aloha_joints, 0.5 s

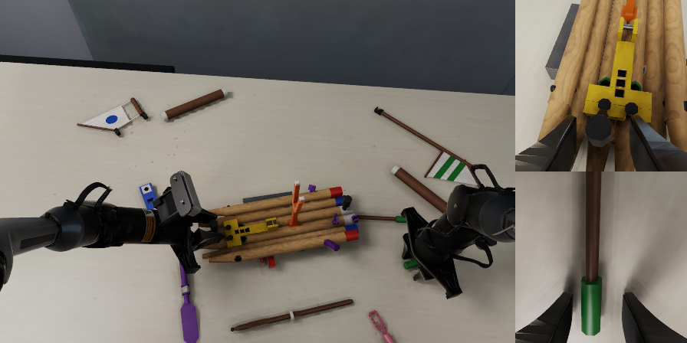R joints 4 109 -49 6 39 61, 289 -295 13, -3 3 -100, -93 -36 1, 34. L joints -19 99 -36 80 -40 -43, 303 86 59, 34 -69 -64, -90 -44 1, 36. Camera -8 -31 734, 55 6 -83, 10 -99 0
[-0.335, 1.724, -0.636, 1.394, -0.701, -0.746, 0.37, 0.072, 1.910, -0.862, 0.105, 0.680, 1.070, 0.35]

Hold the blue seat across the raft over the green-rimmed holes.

[-0.335, 1.724, -0.636, 1.394, -0.701, -0.746, 0.38, 0.074, 1.912, -0.862, 0.106, 0.673, 1.065, 0.00]
